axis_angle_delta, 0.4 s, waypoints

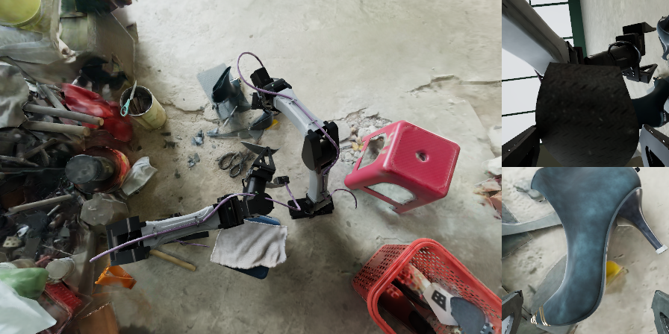R 454 -156 145, 31 -20 -93, -28 -95 11, 89. L 183 -61 351, 91 -40 -12, -8 13 -99, 69. Camera 27 54 1000, 19 -10 -98, -15 -99 7

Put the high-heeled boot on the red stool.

right position: -1.0 -0.5 -0.6; rotation: -0.64 0.69 -0.32 3.2; gripper: 9.0
left position: 0.0 0.1 0.0; rotation: -0.77 0.62 -0.16 0.3; gripper: 5.8
